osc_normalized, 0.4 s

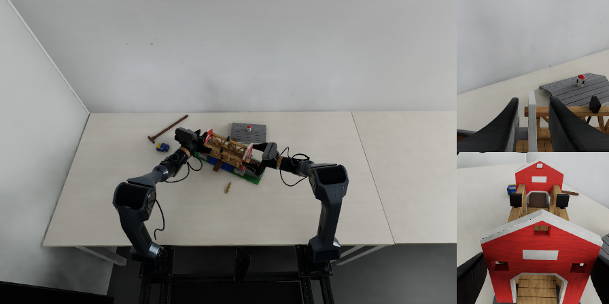R 403 -73 122, 44 86 -25, 89 -45 1, 92. L 470 131 190, 86 -44 -25, -46 -89 0, 25. Camera -170 17 1070, 53 0 -85, -1 -100 -1

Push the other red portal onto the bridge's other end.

[0.010, -0.006, -0.009, 0.000, 0.000, 0.000, -0.03, 0.000, 0.000, 0.000, 0.000, 0.000, 0.000, 0.47]
